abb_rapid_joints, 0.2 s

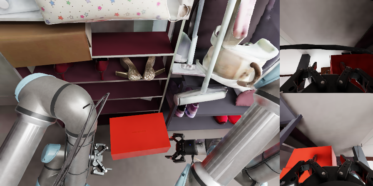R joints 40 -46 148 -152 -47 -146, 344 -217 238, 22 81 -55, -97 22 -6, 88. L joints 62 -23 143 -240 -133 54, 309 80 236, 0 -78 -63, 100 -4 5, 87. Camera 76 0 1121, 59 -10 -80, -11 -99 5
T_ROB_R: MoveAbsJ [40.1,-45.9,148.5,-151.5,-46.5,-145.9], vmax, fine, tool0;
T_ROB_R: g_MoveTo 87.6;
T_ROB_L: MoveAbsJ [62.0,-23.3,143.3,-239.9,-133.3,53.6], vmax, fine, tool0;
T_ROB_L: g_MoveTo 87.3;

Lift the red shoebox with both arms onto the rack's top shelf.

T_ROB_R: MoveAbsJ [45.1,-62.7,148.6,-136.0,-44.7,-145.0], vmax, fine, tool0;
T_ROB_R: g_MoveTo 87.5;
T_ROB_L: MoveAbsJ [62.7,-34.4,149.1,-241.4,-129.5,46.0], vmax, fine, tool0;
T_ROB_L: g_MoveTo 87.6;
